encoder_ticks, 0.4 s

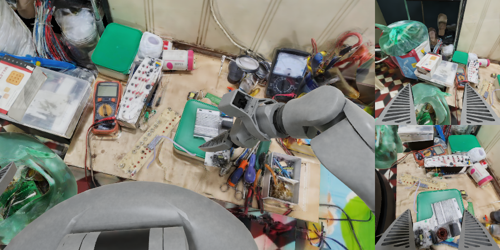R joints -43 -50 -24 -103 2 -42 52, 486 -205 163, 26 41 -87, 88 -47 5, 119. L joints 107 -2 -10 -159 -5 49 -6, 361 274 318, 81 1 -59, 2 -100 1, 119. Camera 249 -76 835, 34 -9 -94, -6 -100 7
1558,1483,1775,874,2066,1570,2642,119,3261,2030,1934,236,1992,2604,1983,119

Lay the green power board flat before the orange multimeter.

1665,1506,1688,980,2024,1639,2701,119,3261,2030,1934,236,1992,2604,1983,119
